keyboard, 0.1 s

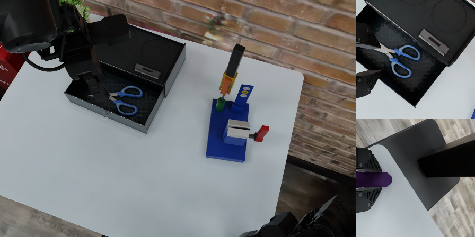R 150 753 -38, -41 86 -30, -59 0 81, 27. L -187 654 351, 5 100 7, 25 5 -97, 41. Camera 771, 0 93 38, 100 0 0

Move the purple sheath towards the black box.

R> x27 L> d2 f7 w6 k1 e7 j1
